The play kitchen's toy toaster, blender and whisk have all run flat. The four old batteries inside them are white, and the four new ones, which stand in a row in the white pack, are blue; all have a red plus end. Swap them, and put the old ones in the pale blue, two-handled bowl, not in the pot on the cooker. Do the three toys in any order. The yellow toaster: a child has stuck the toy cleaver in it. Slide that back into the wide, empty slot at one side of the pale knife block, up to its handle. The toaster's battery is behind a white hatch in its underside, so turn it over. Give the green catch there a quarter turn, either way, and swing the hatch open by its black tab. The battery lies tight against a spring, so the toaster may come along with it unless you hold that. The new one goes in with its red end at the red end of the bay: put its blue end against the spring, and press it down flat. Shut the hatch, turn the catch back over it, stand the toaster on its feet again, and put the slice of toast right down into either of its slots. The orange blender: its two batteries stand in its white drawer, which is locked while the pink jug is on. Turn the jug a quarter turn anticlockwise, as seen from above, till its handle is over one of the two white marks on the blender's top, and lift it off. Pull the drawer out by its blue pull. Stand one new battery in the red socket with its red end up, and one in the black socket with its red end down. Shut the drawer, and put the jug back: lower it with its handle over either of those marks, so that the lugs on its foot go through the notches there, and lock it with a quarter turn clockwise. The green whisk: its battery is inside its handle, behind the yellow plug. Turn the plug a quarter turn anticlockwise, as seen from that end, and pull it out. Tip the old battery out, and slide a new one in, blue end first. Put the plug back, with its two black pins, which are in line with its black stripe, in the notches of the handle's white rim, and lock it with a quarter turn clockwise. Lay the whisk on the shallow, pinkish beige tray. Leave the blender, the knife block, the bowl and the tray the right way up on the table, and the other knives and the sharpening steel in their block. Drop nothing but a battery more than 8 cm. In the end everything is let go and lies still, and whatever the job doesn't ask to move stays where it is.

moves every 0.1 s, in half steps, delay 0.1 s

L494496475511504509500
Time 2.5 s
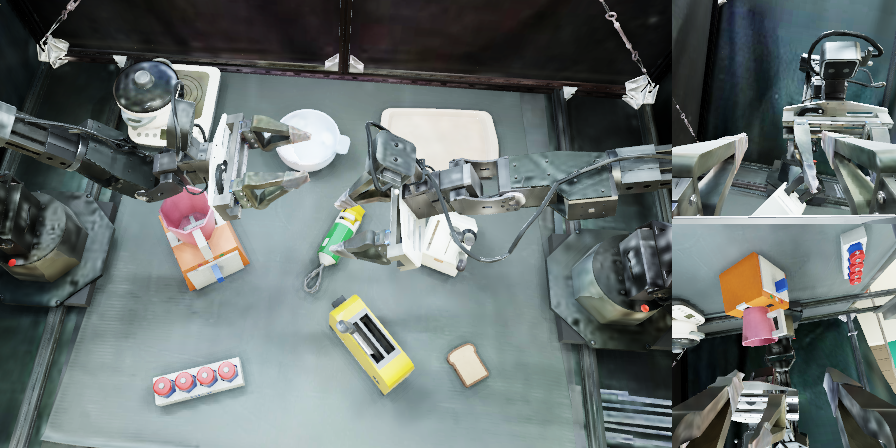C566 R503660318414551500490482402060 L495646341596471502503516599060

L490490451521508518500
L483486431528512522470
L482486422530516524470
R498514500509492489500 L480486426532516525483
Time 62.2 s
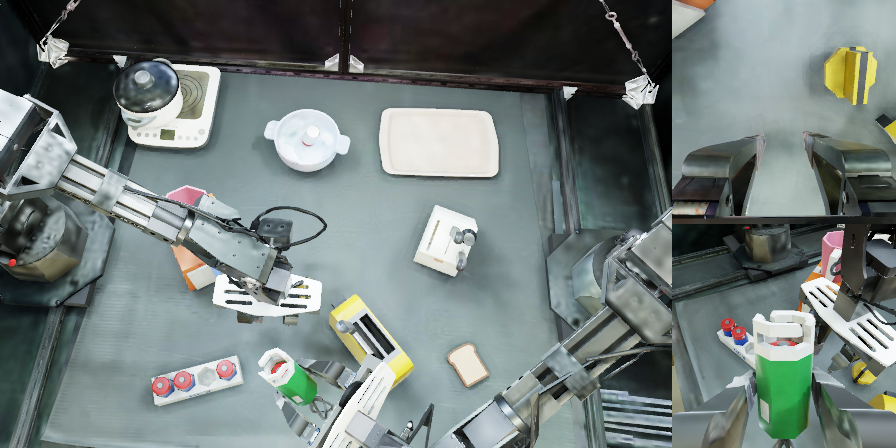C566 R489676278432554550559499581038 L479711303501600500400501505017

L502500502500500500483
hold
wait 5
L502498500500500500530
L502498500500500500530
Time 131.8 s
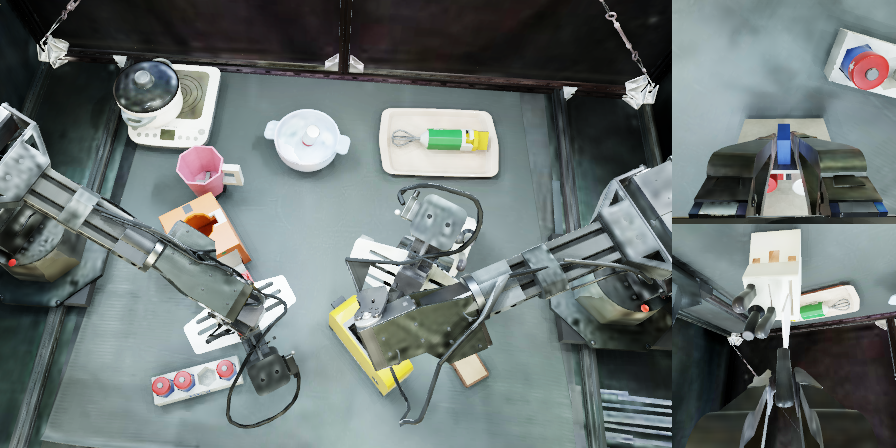C566 R533664317539559571413499549011 L469706303492599512586501551010

L500500500
L500500502
hold
hold
hold
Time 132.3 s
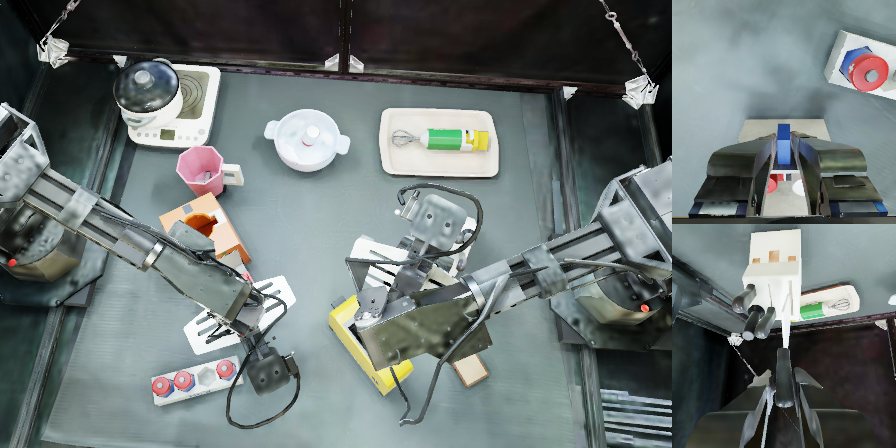C566 R533664317539559571413499549011 L469706303493599512586500550010

R500504504 L500500500500500500521
R500510506502498500490 L500498500500500500521
R502514506 L502498500500500500517
R503514508 L500498500
R502508506
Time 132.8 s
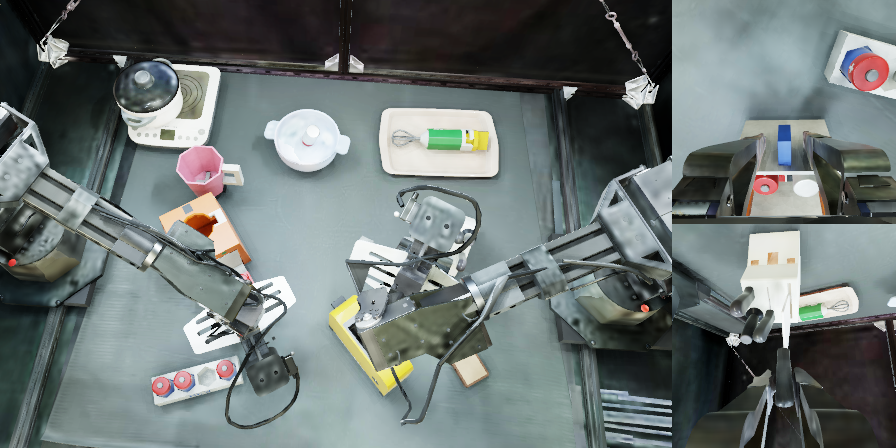C566 R533666318538559572412499548011 L469706303493599512587500550030

hold
hold
hold
hold
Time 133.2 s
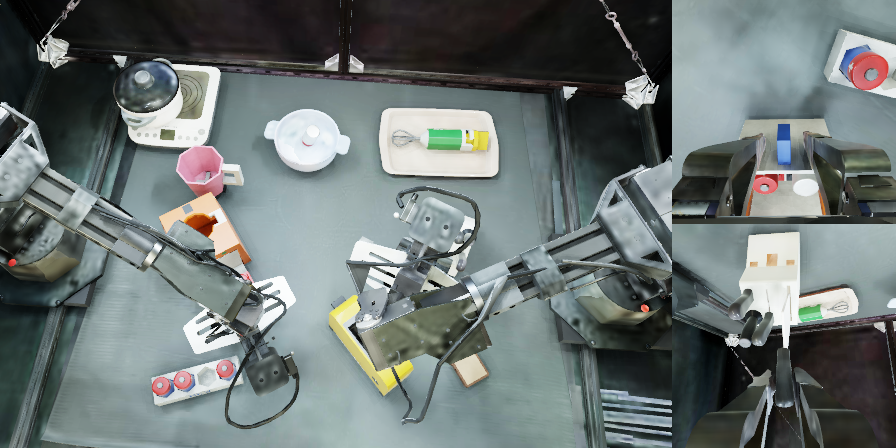C566 R533666318538558572412499548011 L469706303493599512587500550030

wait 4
R502502502502500498490
R502506504
R504510506
R505512510498500500490
R503508508
R503504508492500503490
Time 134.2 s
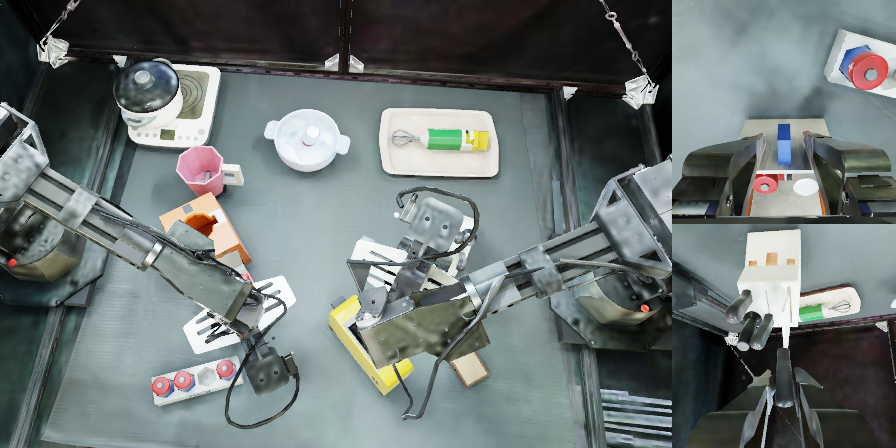C566 R534669320539557572412500548011 L469706303493599512587500550030

R505500510488500505490
R507498511488500505490
R507500513488500505490
R507502511486498505490
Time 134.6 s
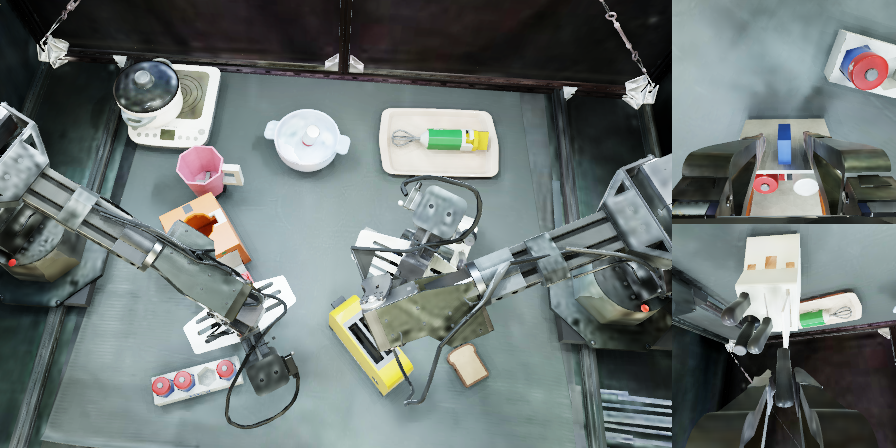C566 R535669322538562569413500549011 L469706303493599512587500550030

R507502511486498505490
R505504508490498503490
R505506508494500502490
R504506506
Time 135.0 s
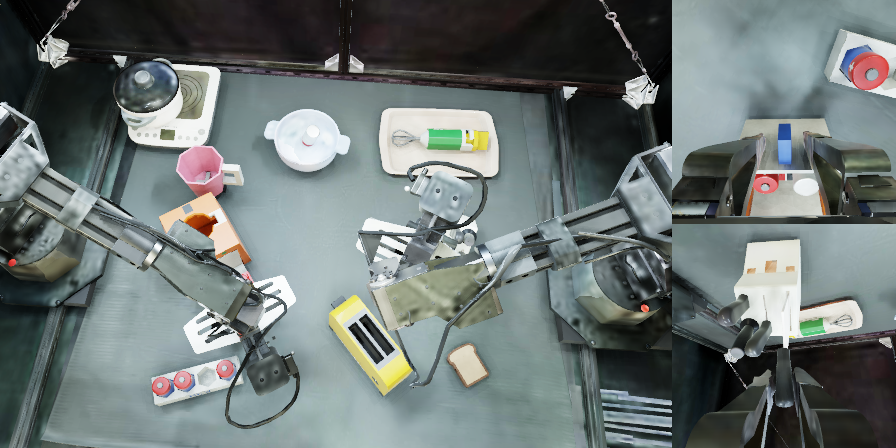C566 R536670324536567565413500548011 L469706303493599512587500550030

R506508506
R506510506
R504510506
R504510506
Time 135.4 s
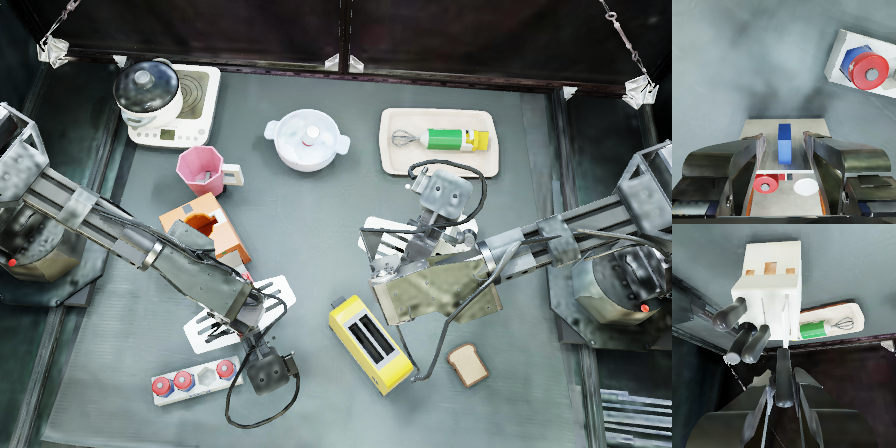C566 R536672325536567565412501548011 L469706303493599512587500550030

R504510506
R504510506
R504510506
R506510506
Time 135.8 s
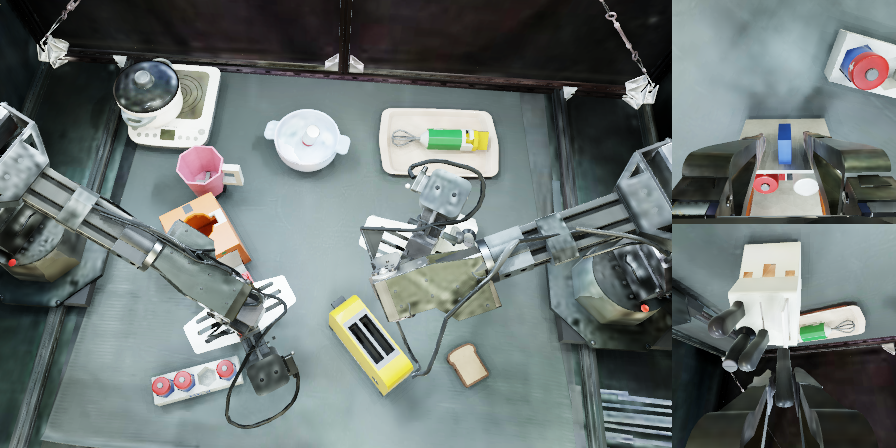C566 R537674326536567565412501548011 L469706303493599512587500550030

R506508506
R504508506
R503510508
R504510506
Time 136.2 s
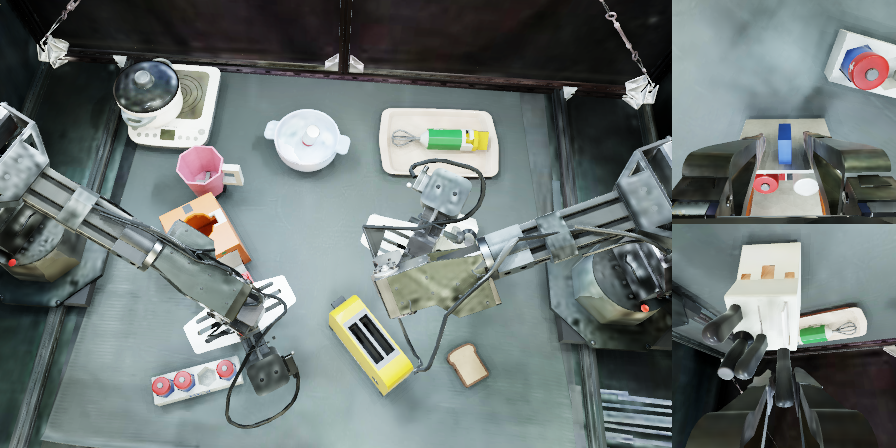C566 R538677328537567564412501548011 L469706303493599512587500550030

R504510506
R504510506
R503510508
R503510508
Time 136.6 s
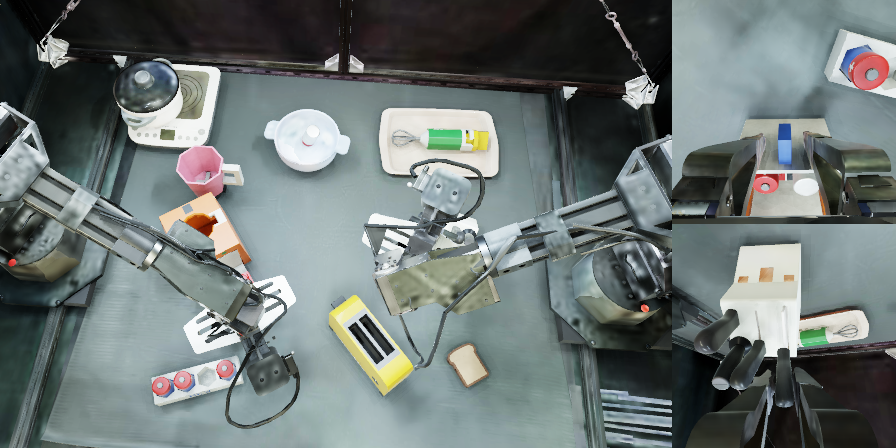C566 R538679329537567564412502548011 L469706303493599512587500550030

R503510508
R504508506
R504510506
R504512506
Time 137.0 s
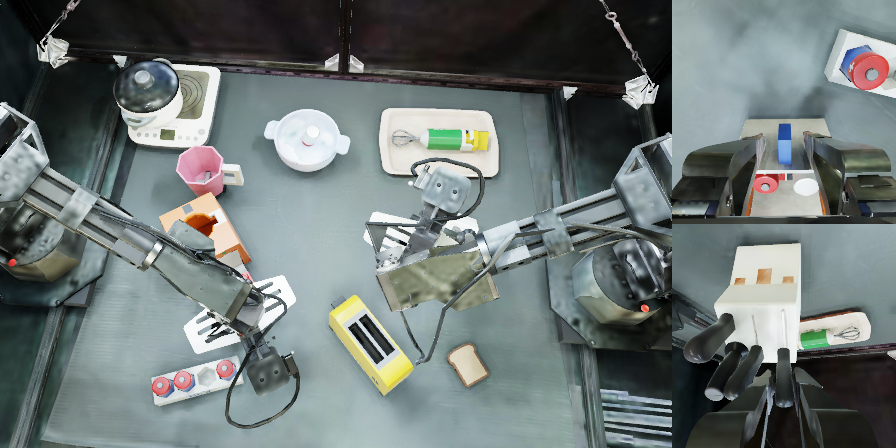C566 R539681331537567564412501548011 L469706303493599512587500550030

R502510506
R500504504
hold
R500500500
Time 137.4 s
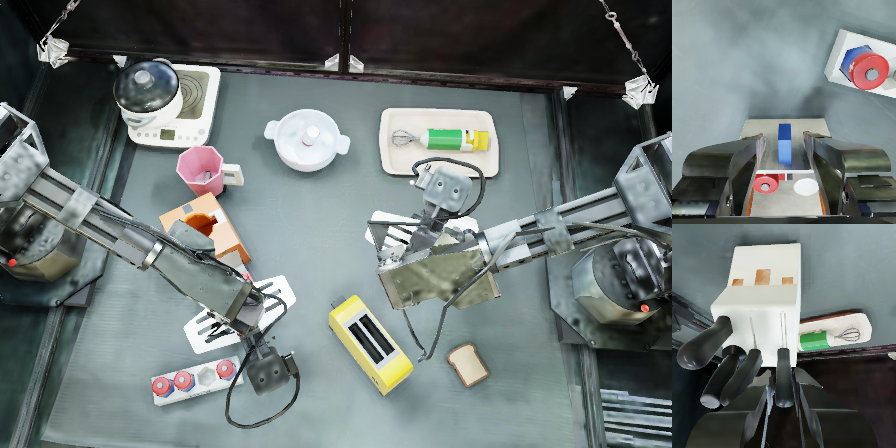C566 R539682331536567564412501548011 L469706303493599512587500550030

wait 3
R500500500500500500514
R498500500500500500510
R500500500500500500507
hold
R491466485 L506470496498500498500
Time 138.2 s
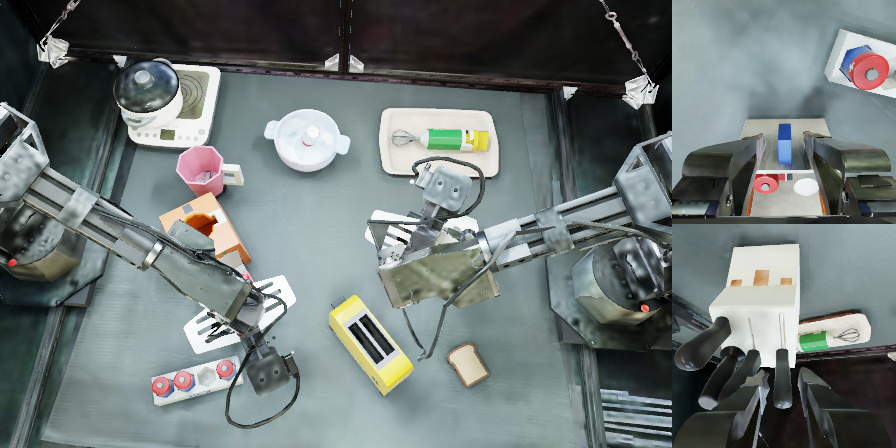C566 R539682332536568564412501548021 L469706303493599512587500550030

R484434471500498504500 L513440491496500494500
R472432472491502513500 L513426493496500494500
R468444475482504521500 L506430494496500496500
R455470485474508528515 L495450486496492496500
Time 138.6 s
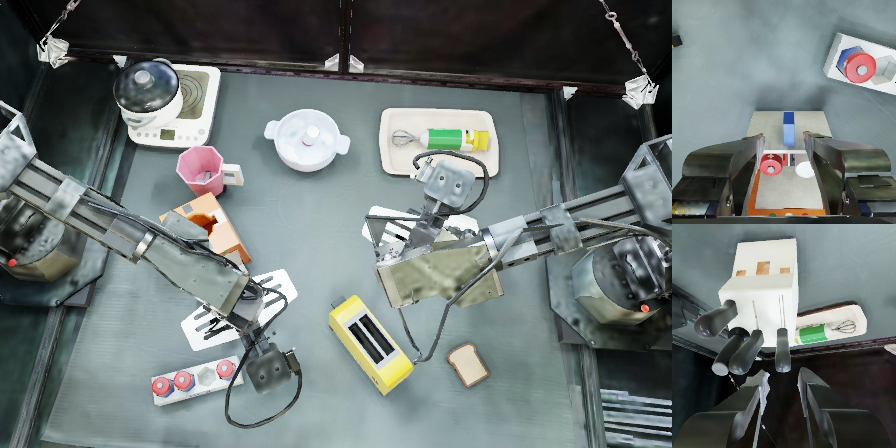C566 R537674329535570562413499550021 L471698303495599511586499550030

R443488490469512534515 L486462477496486494500
R431510491467512534510 L474478470496478494512
R425526488468512532500 L462490467496476498512
R421532488468512532500 L456500467496476500507
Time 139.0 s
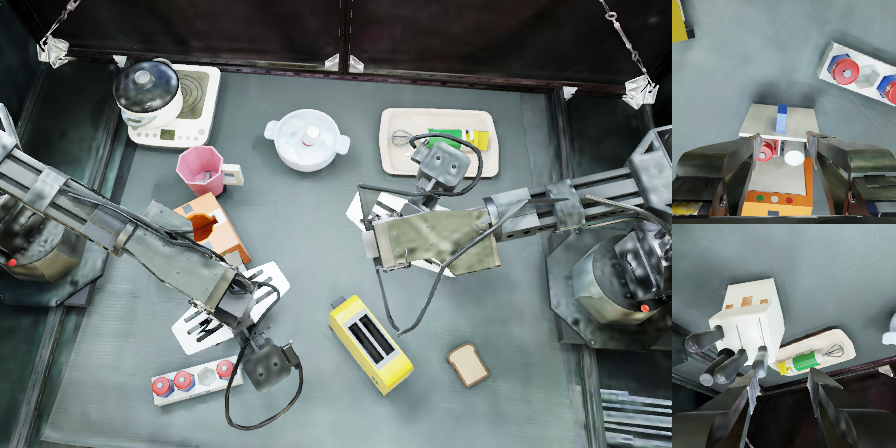C566 R526674327524587544418493557036 L468691299497600508579497562041

R415532487468512532500 L456504467498474500500
R413528489467512534500 L459504463498474498500
R410528491467514534500 L459506465496476498500
R436518495478510524500 L470506476498486500500
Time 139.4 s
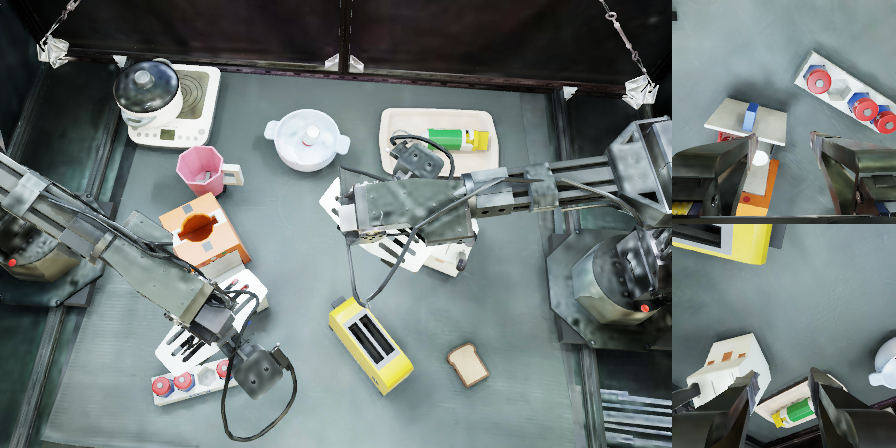C566 R513680325510596525425491565036 L462692294497600506567497574042

R434516495478510524500 L472508478498484500500
R424518492476510526500 L468508475498480500500
R434514493480508523500 L472506478498486500500
R432514495478510524500 L470508476498486500500
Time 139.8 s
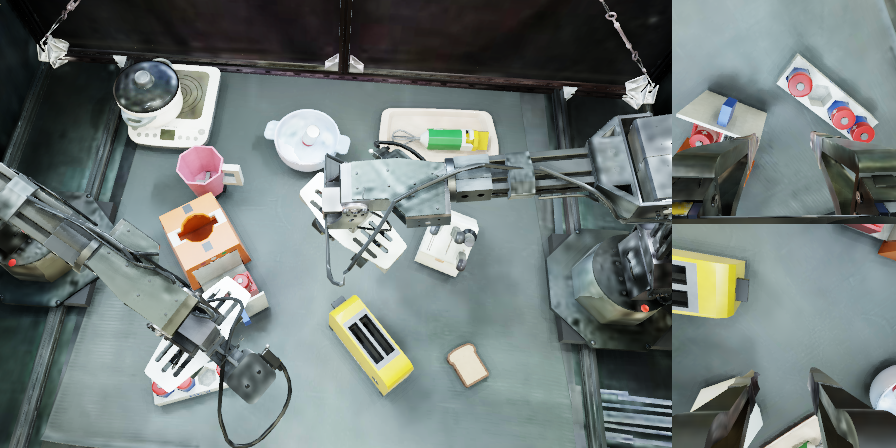C566 R504684324500599514430491570036 L459693291498600504559498581042

R422516492476512526500 L468510473498480500500
R432512495480508523500 L470508478498484500500
R430512495478510524500 L470508476498486500500
R418512492476512528500 L468506475496482498500
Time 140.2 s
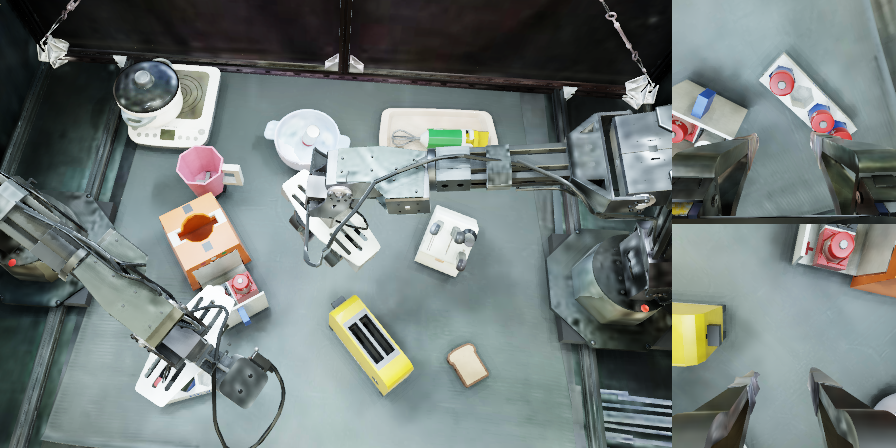C566 R494687324489599502436492576036 L455693287498600502549499587042

R430510493480508525500 L472506478498484498500
R428512493480510525500 L472508478498484500500
R419512490476512528500 L470512478498482500500
R430508493480510525500 L473510482498486500500
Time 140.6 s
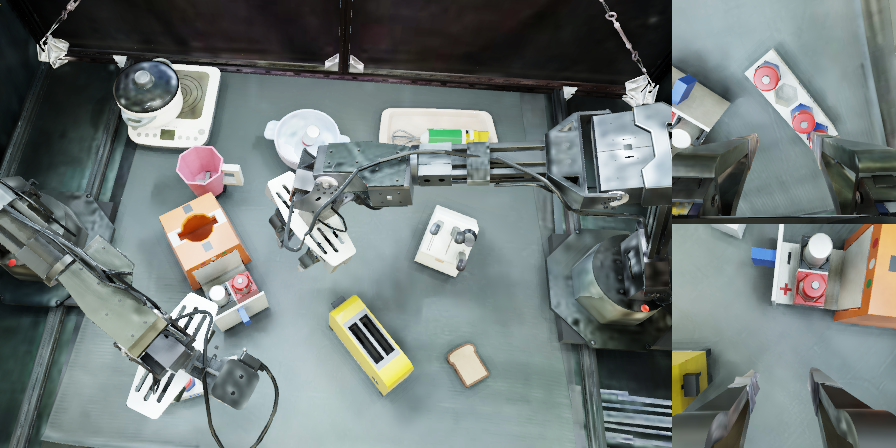C566 R482692323475596489444495583036 L451694283499600500536500593042

R432510493480512525500 L477518486498488500500
R432510491480512527500 L483524491498488500500
R436510491480512525500 L485524491498488500500
R451514490487506517500 L486528495
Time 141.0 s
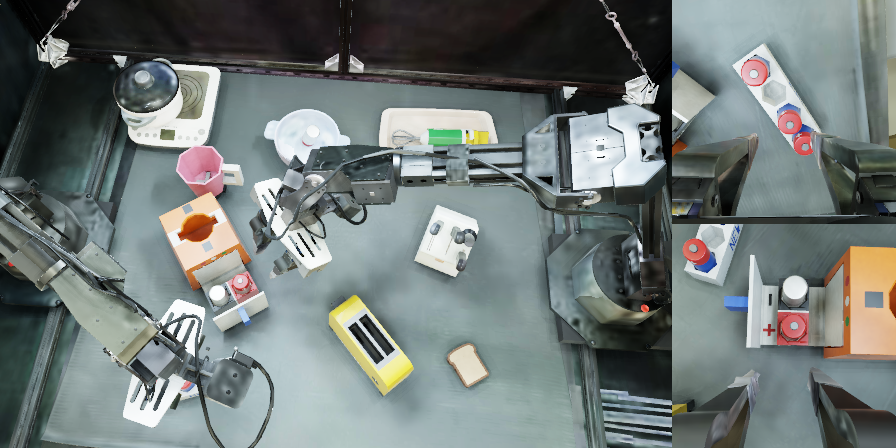C566 R473696322462591480451498587036 L449696280501600497528502596042

R465516491493504510500 L488530499
R471512490495502508500 L488530499
R473506490497500508500 L488528501
R475502490497500508500 L488526501
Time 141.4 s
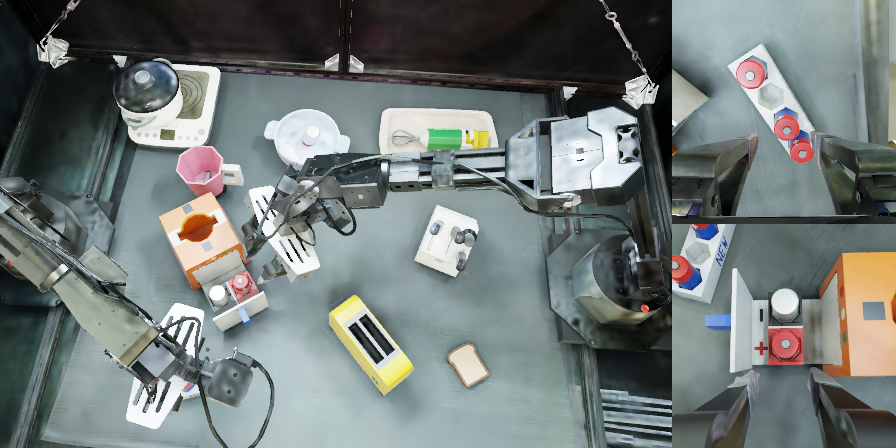C566 R470701322460589479453500588036 L449699280501600497527503596042

R477498488497500508500 L488524501
R477498486499498508500 L488524501
R477498486499498508500 L490524501
R477498486500498506500 L490522501
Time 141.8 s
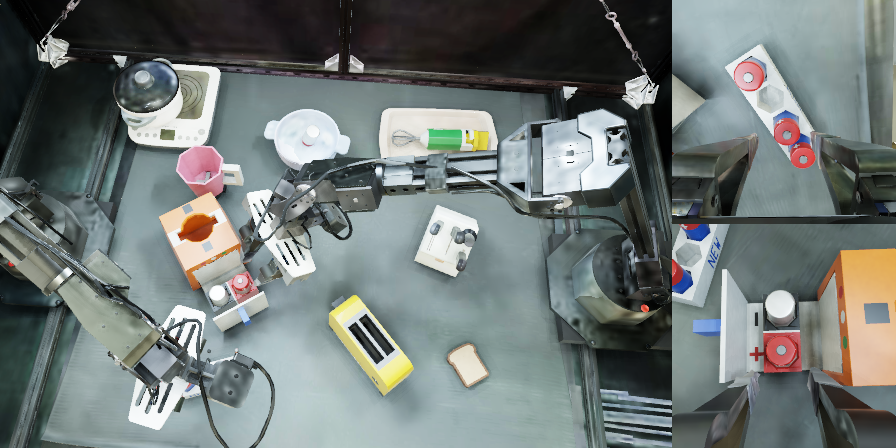C566 R468704322459589479454500589036 L449701280501600497527503596042

R481492485500498506500 L488518501
R483486487500498506500 L488514501
R485484487500498506500 L490512501
R485484489500498506500 L488512501
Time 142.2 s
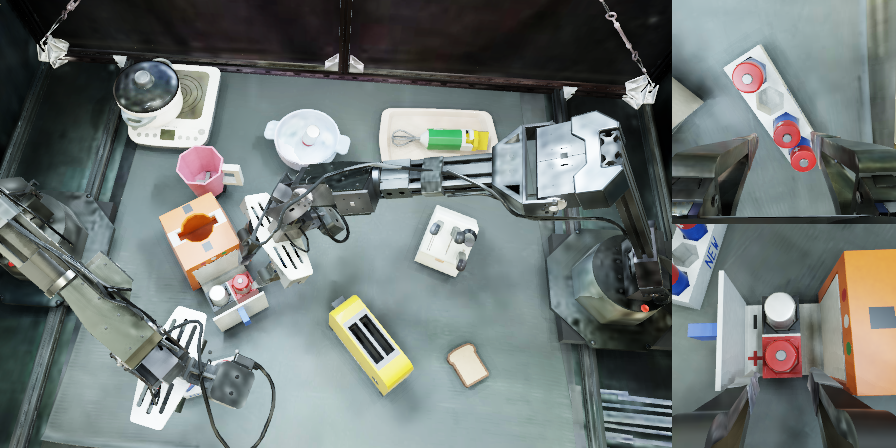C566 R467705321459589478454500589036 L449702280501600497527503596042

R487486489500498506500 L488512501
R487484489500498506500 L490508501
R489486491 L494506502
R492490493
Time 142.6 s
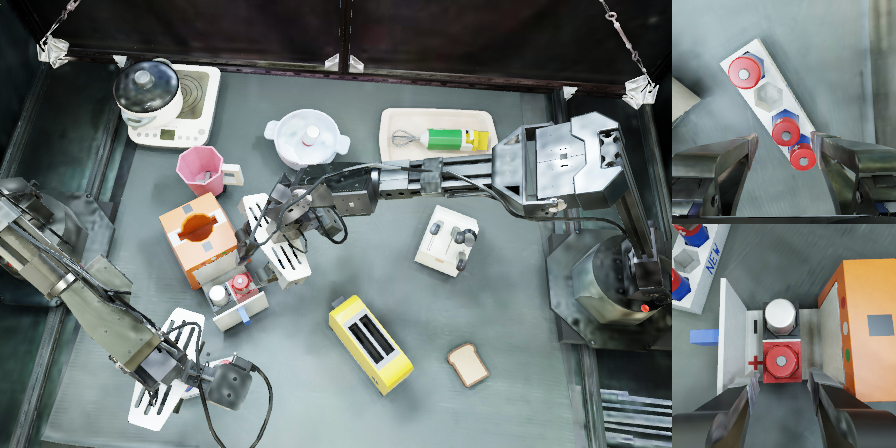C566 R466704320458588478454500589036 L448704280500600498527502596042

R496494498
hold
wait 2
L500508500
L498516500
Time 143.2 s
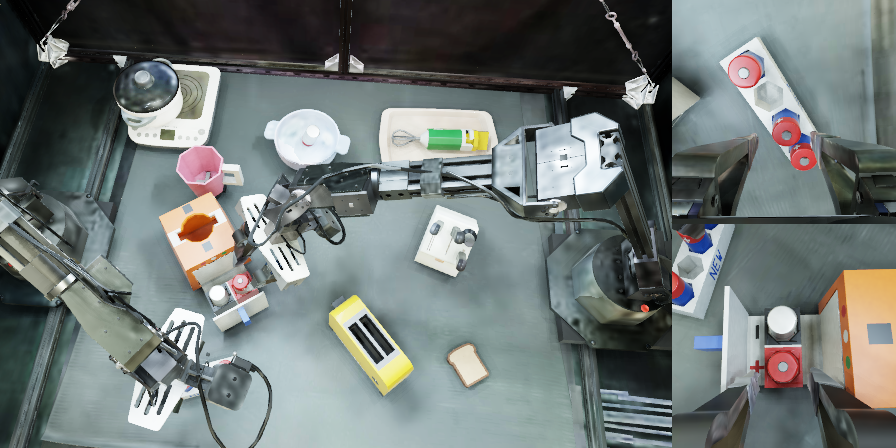C566 R466703320457587478454499589036 L448704280500600498527502596042

L498518500
L498518498
L500518498
L500516500
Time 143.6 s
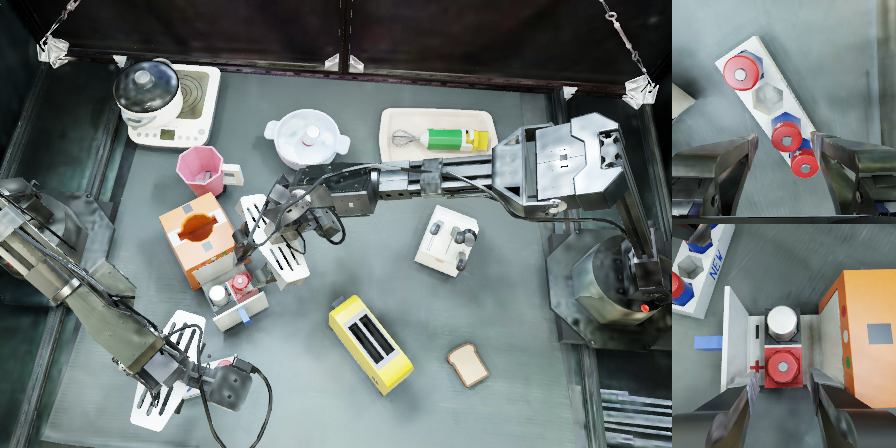C566 R466703320457587478454499589036 L448707280500600498527502596042

L500514498
L498510500
L500504500
hold
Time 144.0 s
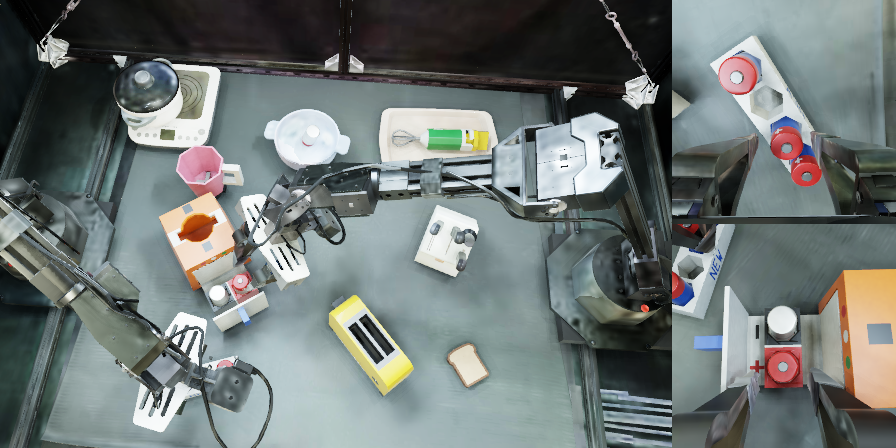C566 R466703320457587478454499589036 L448710280500600498527502596042

hold
hold
L500500500500500498460
L500500500500500498460
L500500500500500498473
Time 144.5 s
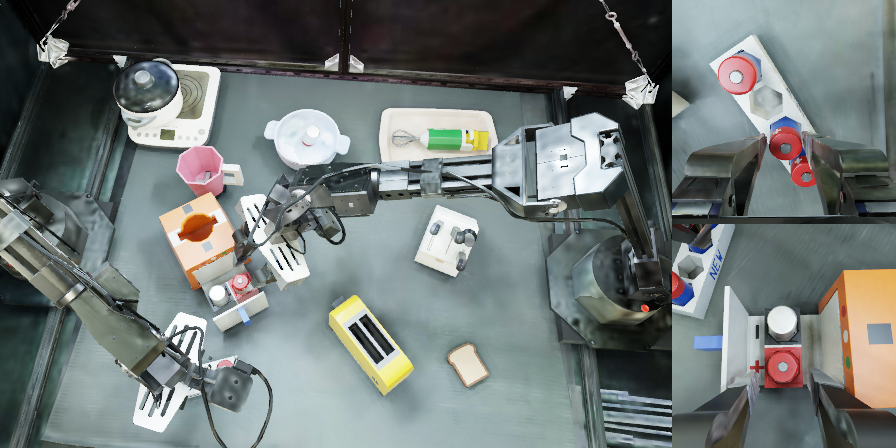C566 R466703320457587478454499589036 L447710280500600498527502596027

L500500500500500500476
L500500500500500500476
L500500500500500500476
R496508498
R492514495
R490518493
R492520493
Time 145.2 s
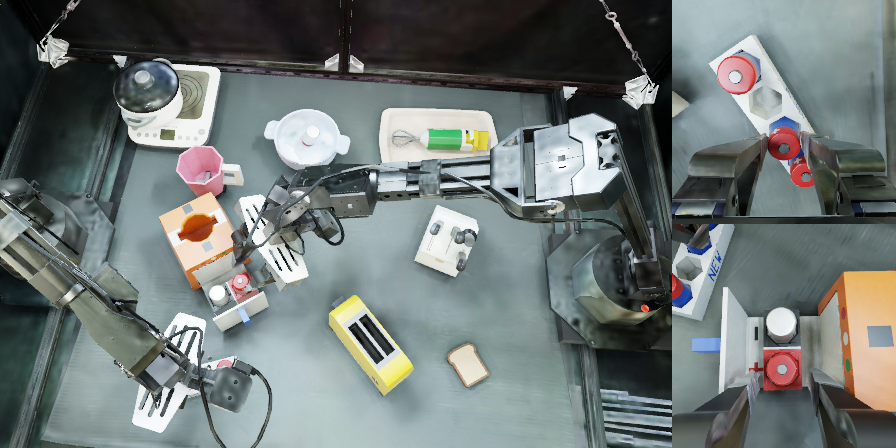C566 R465704320457587478454499589036 L447710280500600498527502596025

R492518495
R492520497498498498500
R492518497
R494512498
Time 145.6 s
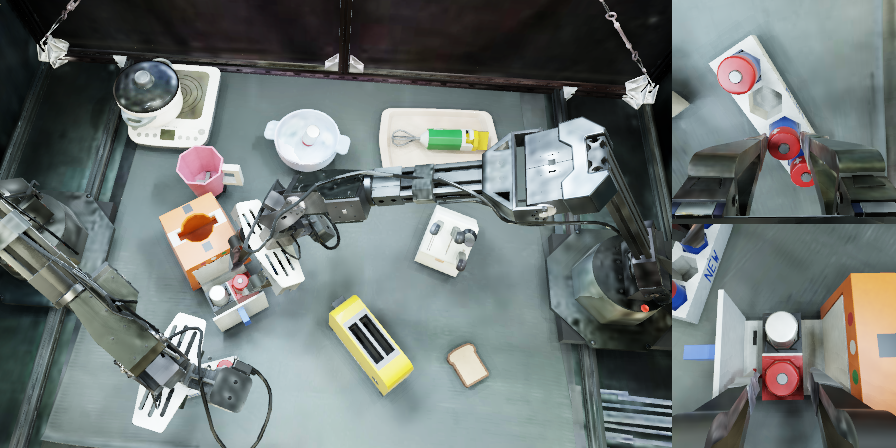C566 R463706319457587478453499588036 L447710280500600498527502596025

R498508500
R500506500
R500504500
R500504500
R502506500
hold
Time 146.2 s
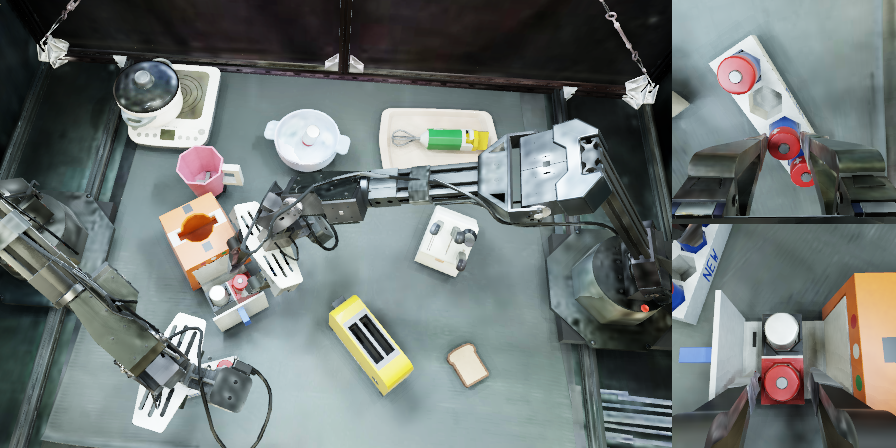C566 R463707318457587477453500588036 L447710280500600498527502596025

hold
hold
R500502500500500500464
R500502500500502500464
R500502500500500500476
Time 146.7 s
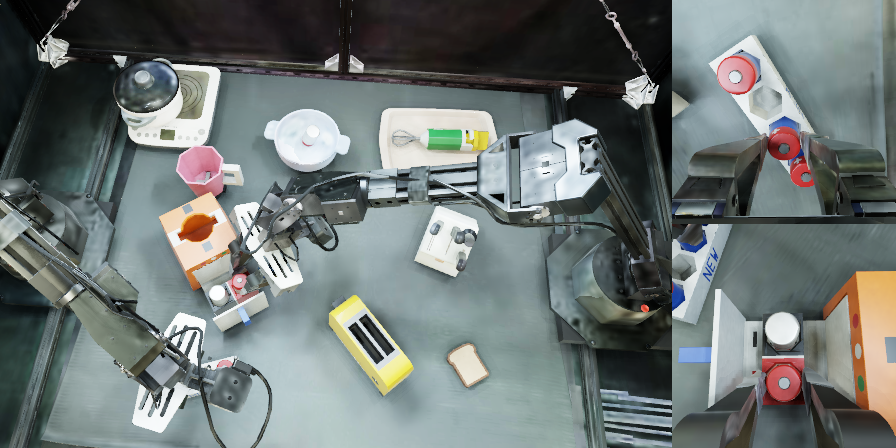C566 R463708318457587477453500588026 L447710280500600498527502596025

R500502500500500500475
R500502500500500500475
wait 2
R500458500500502502490 L504468494498500498490
R498416500500502504490 L511438489494500494490
R502390502504498504490 L515422489494498494490
R502376504508496507490 L513422489494500494490
